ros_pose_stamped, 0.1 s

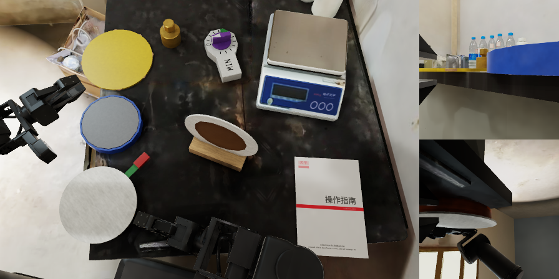R 206 95 32, 10 96 -28, 3 27 96, 15. L 476 368 3, 80 -60 0, 0 0 -100, 25. Camera 155 -53 719, 35 9 -93, 25 -97 0
right_pose: {position: {x: 0.2061, y: 0.0948, z: 0.0315}, orientation: {x: 0.043, y: 0.798, z: 0.601, w: 0.032}}
right_gripper: {position: 0.0150}
left_pose: {position: {x: 0.4764, y: 0.3675, z: 0.0029}, orientation: {x: -0.319, y: 0.633, z: -0.631, w: 0.316}}
left_gripper: {position: 0.0251}

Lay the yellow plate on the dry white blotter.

right_pose: {position: {x: 0.2058, y: 0.0910, z: 0.0315}, orientation: {x: 0.044, y: 0.798, z: 0.601, w: 0.032}}
right_gripper: {position: 0.0160}
left_pose: {position: {x: 0.4762, y: 0.3675, z: 0.0026}, orientation: {x: -0.319, y: 0.633, z: -0.630, w: 0.316}}
left_gripper: {position: 0.0244}
